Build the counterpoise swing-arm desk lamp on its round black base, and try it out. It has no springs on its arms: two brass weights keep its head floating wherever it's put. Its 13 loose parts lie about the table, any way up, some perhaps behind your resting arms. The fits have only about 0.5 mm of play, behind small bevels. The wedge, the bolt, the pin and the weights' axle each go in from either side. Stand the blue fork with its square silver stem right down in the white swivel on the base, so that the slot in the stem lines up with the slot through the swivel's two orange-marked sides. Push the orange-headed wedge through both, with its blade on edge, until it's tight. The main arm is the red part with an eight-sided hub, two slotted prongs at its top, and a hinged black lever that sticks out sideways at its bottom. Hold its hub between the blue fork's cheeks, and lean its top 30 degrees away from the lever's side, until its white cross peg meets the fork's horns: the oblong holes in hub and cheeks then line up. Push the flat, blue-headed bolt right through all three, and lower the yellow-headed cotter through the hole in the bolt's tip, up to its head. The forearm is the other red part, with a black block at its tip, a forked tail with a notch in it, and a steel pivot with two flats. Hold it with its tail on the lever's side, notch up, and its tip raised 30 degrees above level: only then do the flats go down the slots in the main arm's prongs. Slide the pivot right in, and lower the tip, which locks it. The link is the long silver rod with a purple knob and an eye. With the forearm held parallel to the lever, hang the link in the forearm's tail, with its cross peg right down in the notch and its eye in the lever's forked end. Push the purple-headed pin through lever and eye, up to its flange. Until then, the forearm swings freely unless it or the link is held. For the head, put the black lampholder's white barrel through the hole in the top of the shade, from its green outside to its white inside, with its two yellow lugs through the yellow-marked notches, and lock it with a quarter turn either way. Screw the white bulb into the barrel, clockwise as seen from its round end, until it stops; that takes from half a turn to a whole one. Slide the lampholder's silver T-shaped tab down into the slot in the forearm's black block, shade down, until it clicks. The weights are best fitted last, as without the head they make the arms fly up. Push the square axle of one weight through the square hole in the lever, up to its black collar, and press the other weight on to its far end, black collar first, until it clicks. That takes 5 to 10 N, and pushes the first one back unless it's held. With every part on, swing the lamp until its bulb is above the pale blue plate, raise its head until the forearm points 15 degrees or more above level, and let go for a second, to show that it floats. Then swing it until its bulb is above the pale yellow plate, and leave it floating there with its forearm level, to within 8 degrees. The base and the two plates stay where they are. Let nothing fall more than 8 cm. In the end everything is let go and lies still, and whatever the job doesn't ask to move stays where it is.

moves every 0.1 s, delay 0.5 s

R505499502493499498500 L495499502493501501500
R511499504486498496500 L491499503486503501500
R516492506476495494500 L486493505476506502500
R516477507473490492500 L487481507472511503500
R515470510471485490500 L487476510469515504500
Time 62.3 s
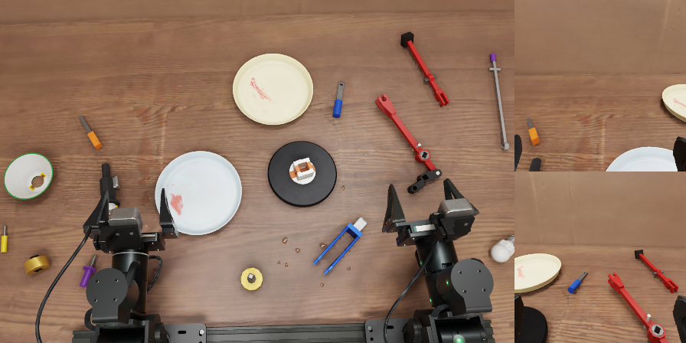C571 R572681307489507599599502511095 L450681305495509599600504505095

R515469513471482489500 L486474512468518505500
R518469515472482487500 L483473513469518507500
R523470516472483486500 L478473514470518508500
R523473516478485486500 L479476514477516509500
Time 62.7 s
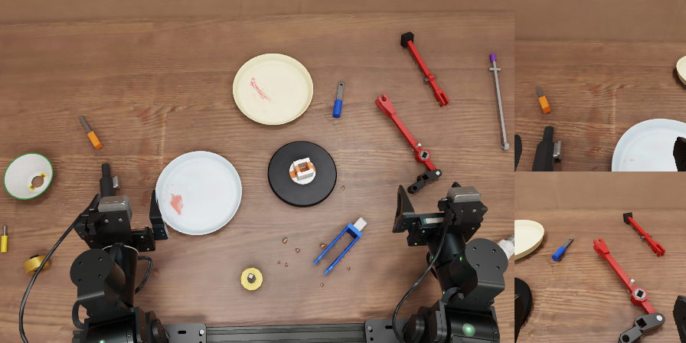C571 R580686307494540591600503505095 L443686305493540591600503506095

R523478516484488486500 L479480514483513509500
R517483511493492489500 L485485508492508509500
R512486509500495491500 L488487507499505508500
R507488506503497494500 L493490504501503506500
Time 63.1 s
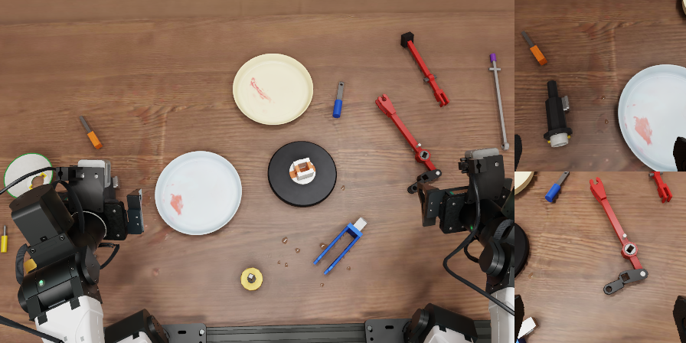C571 R586682309485578561598505518095 L439683306506579562600499491095

R504489505503499496500 L495491504501502504500
R503489505503499497500 L496492504502502503500
R503489505503499498500 L496492504502502503500
R502491504 L497493503502502502500
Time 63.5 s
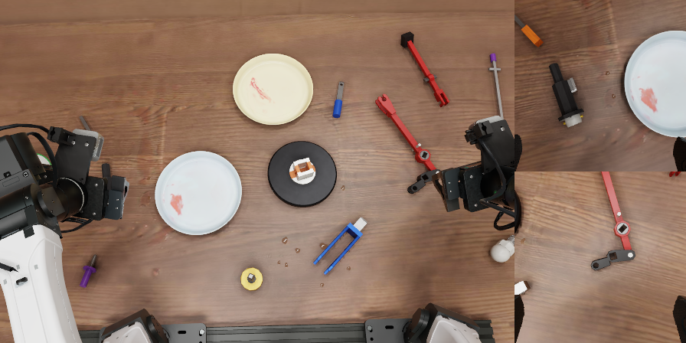C571 R590680312487588546596500527095 L435680308508588546598501481095

R501495502 L498495502
R500498501
hold
hold
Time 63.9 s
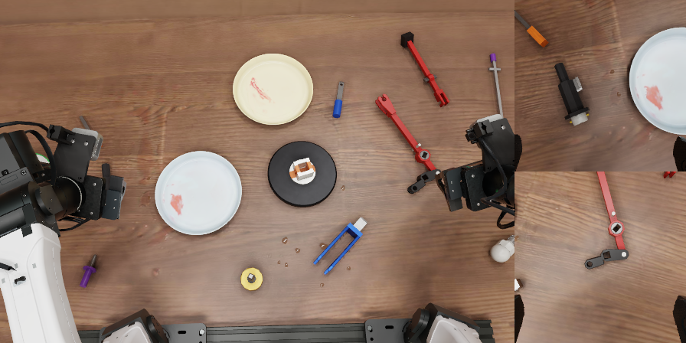C571 R591679312488588546596498528095 L434679308507588546598503480095

hold
hold
R491505495498492494466
R483510490497484488466
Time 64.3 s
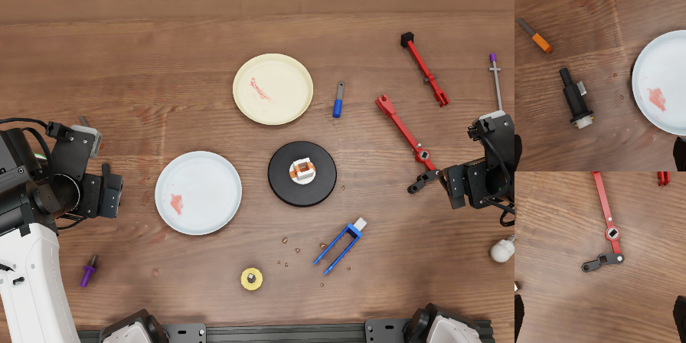C571 R592677313489587548596496529095 L434678309506588548597505478095

R472518482495473479484
R465526474493465472500
R463533468490461467500
R466534467490460464500
R470534468491461463500
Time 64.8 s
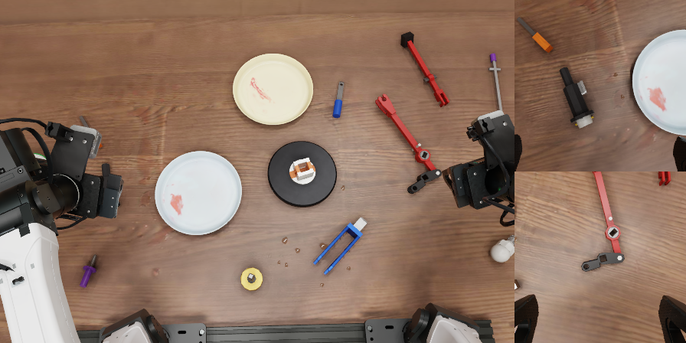C571 R590678313490588546594493534061 L433678309506588547598505479095

R474533469492462462500
R476532470493462462500
R477532472494462462500
R477531474495463462500
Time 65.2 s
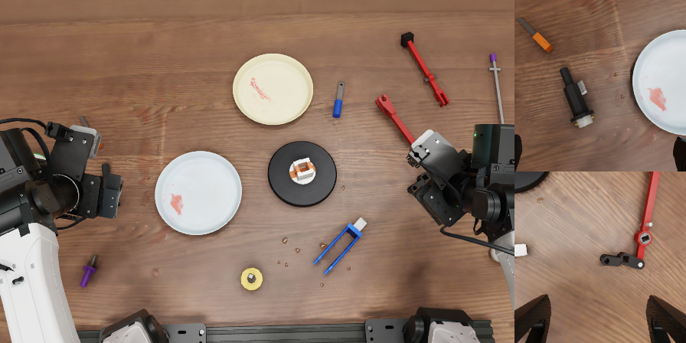C571 R575683306495592538570476567061 L433678309506588547598505479095

R478529476496463463500
R481526480497467467500
R483523483498469470500
R486519485499473474500
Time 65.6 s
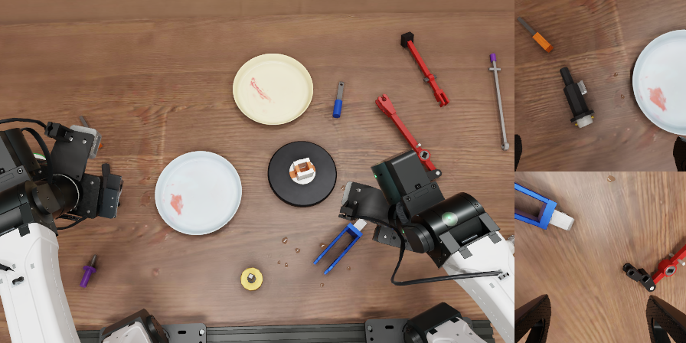C571 R558693295513594531512467594061 L433678309506588547598505479095

R486515487499475477500
R486511491499477481500
R484509493500479484500
R489512498501483488500
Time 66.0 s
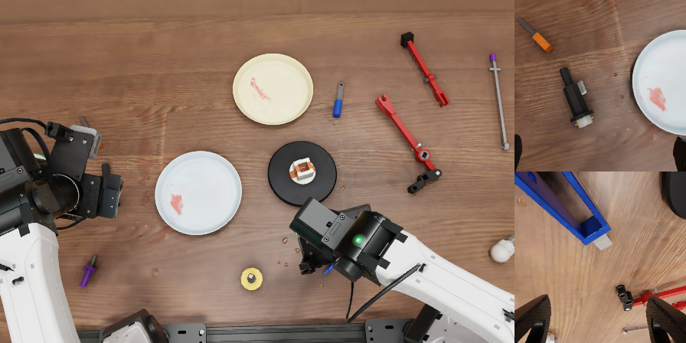C571 R548701288529590533468476592061 L433678309506588548598505479095

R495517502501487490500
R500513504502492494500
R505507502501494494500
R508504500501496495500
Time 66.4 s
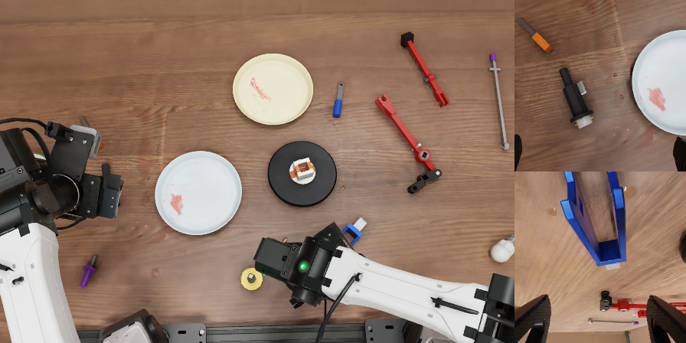C571 R542707283539584538441491580061 L433678309506588548598505478095

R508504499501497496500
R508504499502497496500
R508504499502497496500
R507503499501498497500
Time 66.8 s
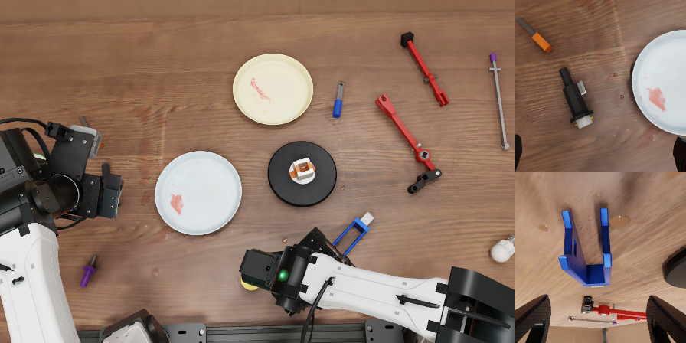C571 R538710283540581542432496573061 L433678309506588548598505478095

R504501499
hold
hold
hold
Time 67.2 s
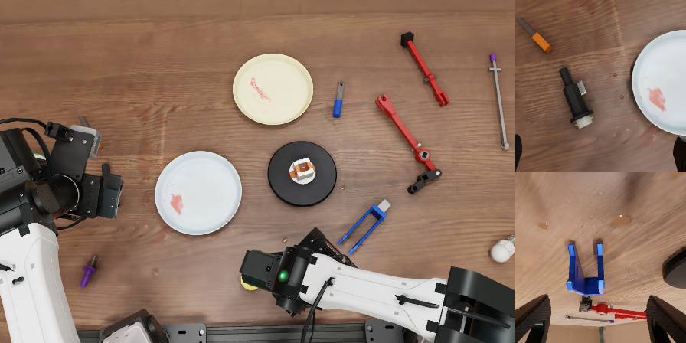C571 R539711283541580543430497572061 L433678309506588548598505478095

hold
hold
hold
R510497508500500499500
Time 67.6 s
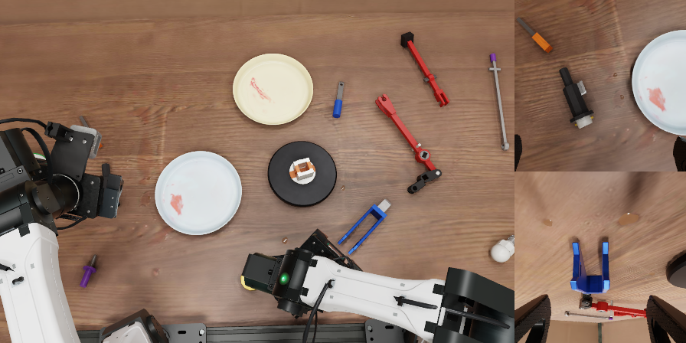C571 R540711283542579544430498571061 L433678309506588548598505478095

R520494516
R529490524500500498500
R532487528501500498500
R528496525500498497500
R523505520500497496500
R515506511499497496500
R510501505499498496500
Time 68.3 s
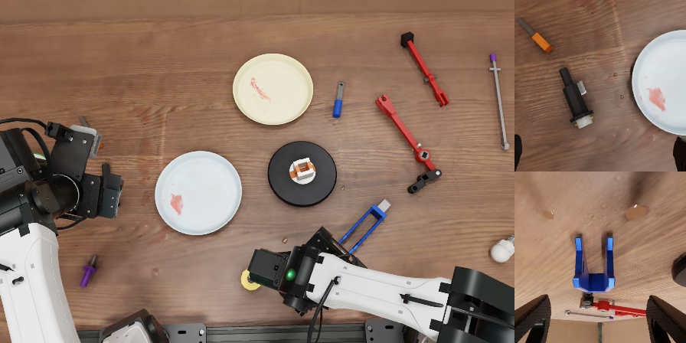C571 R544711285543579544430499571061 L433678309506588548598505478095

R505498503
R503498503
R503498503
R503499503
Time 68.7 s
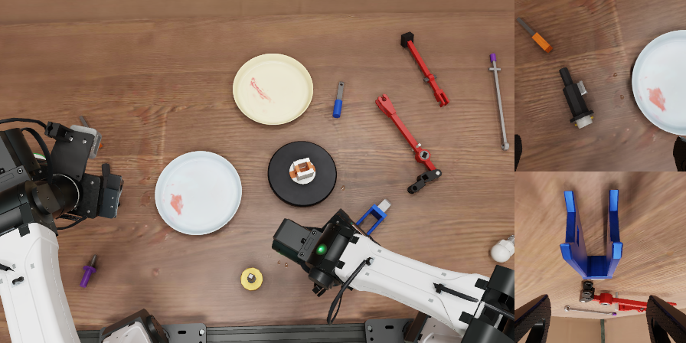C571 R552711292543578544430498572061 L433678309506588548598505478095

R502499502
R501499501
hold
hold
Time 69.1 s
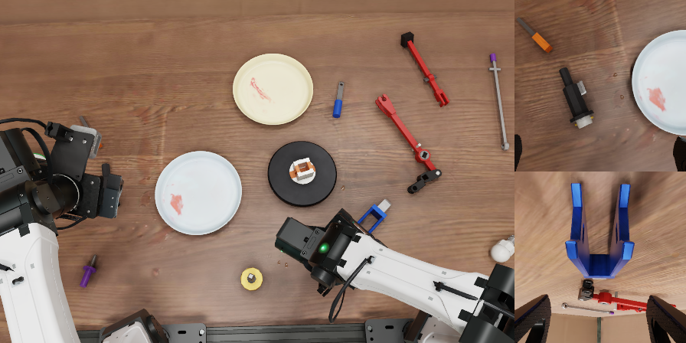C571 R553712293544578545429501570061 L433678309506588548598505478095

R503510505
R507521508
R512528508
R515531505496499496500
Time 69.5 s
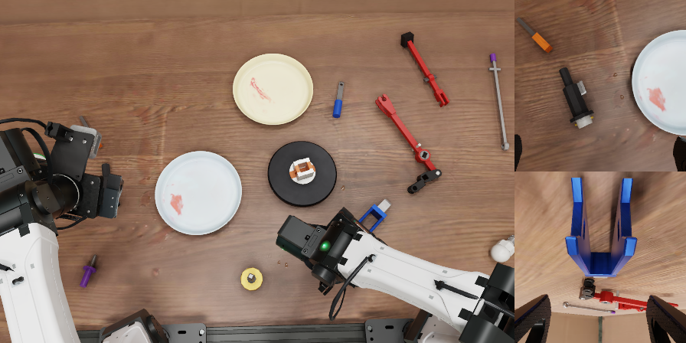C571 R554711293545578544429501571061 L433678309506588548598505478095

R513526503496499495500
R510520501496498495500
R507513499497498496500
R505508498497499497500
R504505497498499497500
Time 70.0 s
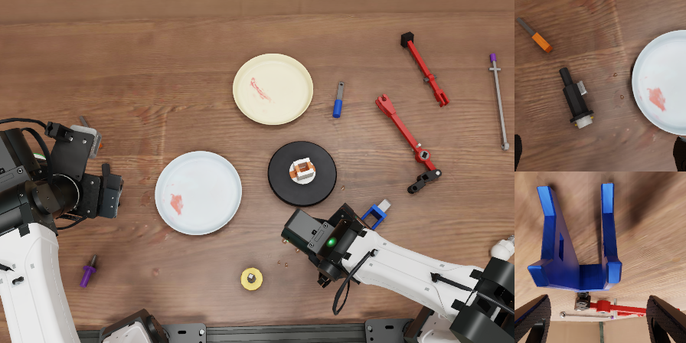C571 R554717297542578546431495572061 L433678309506588548598505478095

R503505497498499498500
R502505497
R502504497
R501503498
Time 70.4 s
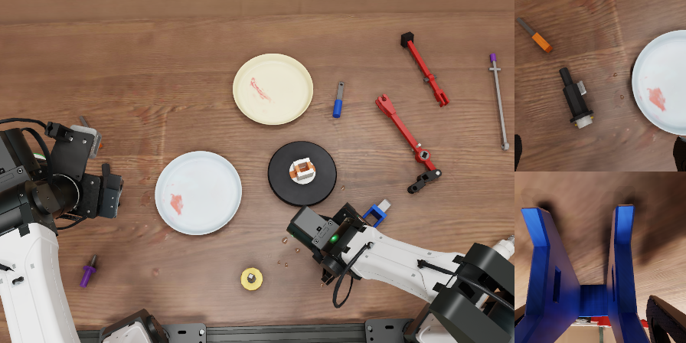C571 R557723298543578545430497571061 L433678309506588548598505478095

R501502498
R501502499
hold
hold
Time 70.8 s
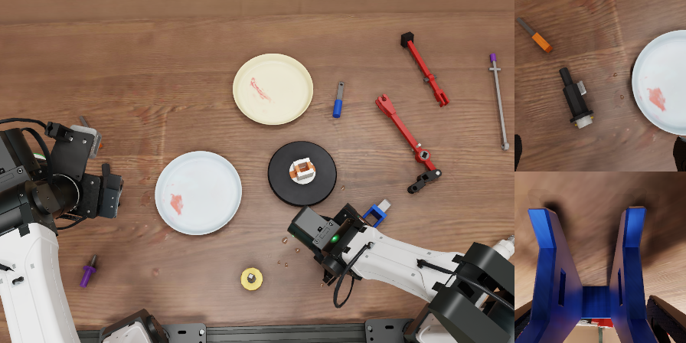C571 R557723298544578545429499571061 L433678309506588548598505478095

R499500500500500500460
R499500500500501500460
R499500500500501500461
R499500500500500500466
